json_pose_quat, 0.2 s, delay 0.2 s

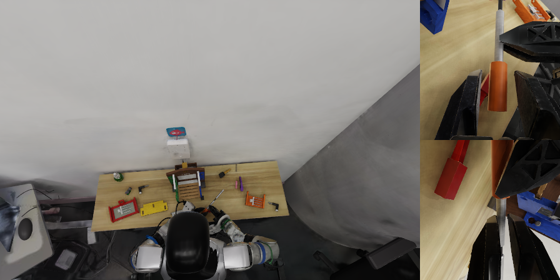R 206 -71 59, 70 56 -46, 16 50 85, 7. L 187 -37 50, 40 -81 -42, -70 -57 44, 26. Camera 30 -40 1205, 43 -2 -90, -1 -100 2
{"right": {"position": [0.206, -0.071, 0.059], "rotation": [0.293, 0.252, 0.815, 0.432], "gripper": 0.007}, "left": {"position": [0.187, -0.037, 0.050], "rotation": [0.390, 0.805, -0.254, 0.369], "gripper": 0.026}}

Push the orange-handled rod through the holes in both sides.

{"right": {"gripper": 0.000}, "left": {"position": [0.187, -0.039, 0.048], "rotation": [0.392, 0.804, -0.252, 0.369], "gripper": 0.000}}
